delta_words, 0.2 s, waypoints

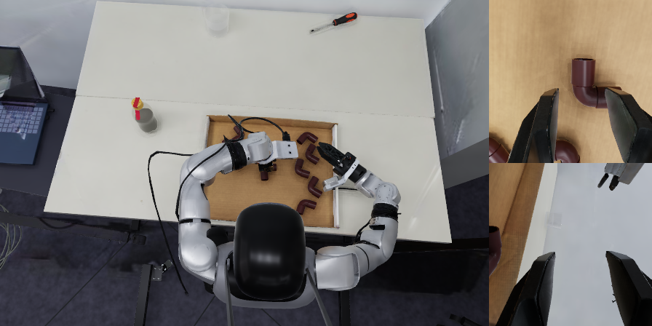R 228 885 342, -77 1 64, -11 -99 -11, 37. L 87 952 317, 25 97 2, 9 -1 -100, 35. Camera 1003, 2 95 32, 100 -2 0

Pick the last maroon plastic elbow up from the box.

R right 0 tipaway 0 open 1 L right 13 down 23 near 3 cw 1 tipright 3 open 1
